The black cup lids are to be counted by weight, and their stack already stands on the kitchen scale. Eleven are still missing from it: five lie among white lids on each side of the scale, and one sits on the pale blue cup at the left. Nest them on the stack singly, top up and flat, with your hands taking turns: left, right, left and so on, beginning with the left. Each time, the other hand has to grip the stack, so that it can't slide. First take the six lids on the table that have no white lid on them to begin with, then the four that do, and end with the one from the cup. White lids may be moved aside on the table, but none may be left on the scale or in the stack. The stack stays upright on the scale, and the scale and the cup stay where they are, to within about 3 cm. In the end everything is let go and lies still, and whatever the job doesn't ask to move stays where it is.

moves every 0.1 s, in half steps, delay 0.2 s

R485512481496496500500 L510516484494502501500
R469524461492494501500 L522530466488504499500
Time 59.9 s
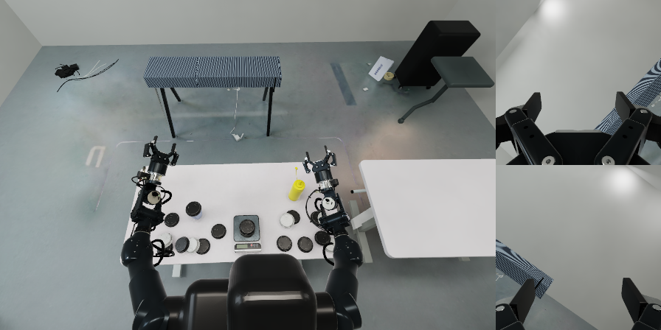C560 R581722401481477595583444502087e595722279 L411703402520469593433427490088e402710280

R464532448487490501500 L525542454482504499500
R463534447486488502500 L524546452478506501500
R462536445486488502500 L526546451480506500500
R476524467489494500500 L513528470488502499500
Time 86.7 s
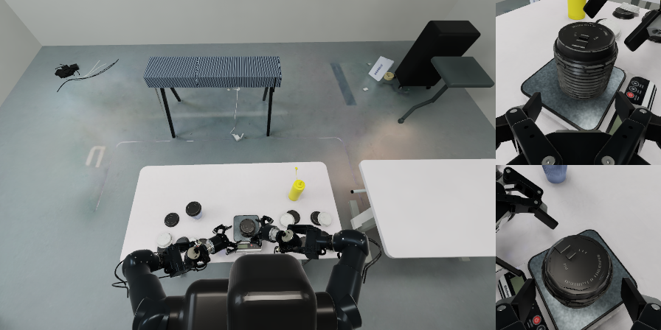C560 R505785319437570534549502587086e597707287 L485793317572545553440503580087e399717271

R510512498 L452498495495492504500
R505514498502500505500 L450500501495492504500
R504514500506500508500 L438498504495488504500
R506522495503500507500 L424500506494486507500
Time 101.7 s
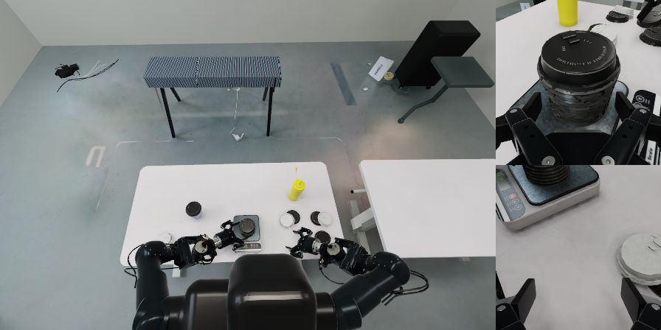C560 R557798307440573532550503587086e618698266 L499794322578541548447500585087e412718280

R560508497498500490500 L516502506
R551510497499500492500 L513502505
R540510497498500495500 L510502507
R534508498498498495500 L507502506
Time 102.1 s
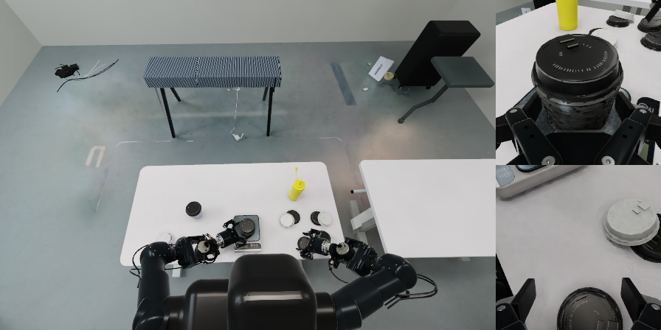C560 R570800305445578530550503586086e620695264 L502795324578538549447501585087e414720280

R522504501 L506500504
R512506503 L503500501500500500495
R508510503500500500500 L501500502500500500495
R504512500 L501500502500500500490
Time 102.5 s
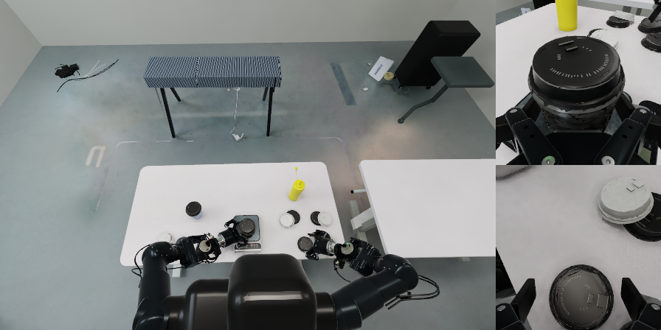C560 R576802305448580528550502586086e620694263 L503795324578539549447501585086e415721280

R503510501499500498500 L501500502500500500490
R503510503 L500500500500500500495
R503510503 L500502500500500500495e497506493
R501508502 L500502500500500500495e496508491
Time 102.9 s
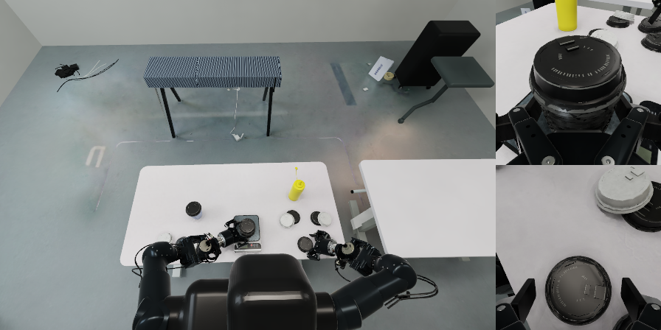C560 R577804304449582527551503586086e620695264 L503795324578539549447501585083e416721280

R496504502 L497502499500500500505
R495500502
R493498503
R493498503
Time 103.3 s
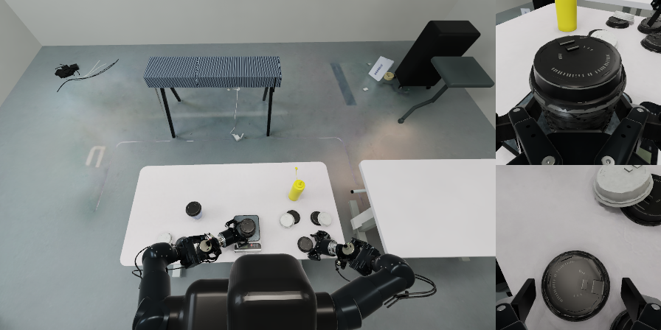C560 R579806304449582527551503586086e619697264 L503795324578538549447501585083e415722279

R493498503
R493498503
R495498504
R497498503
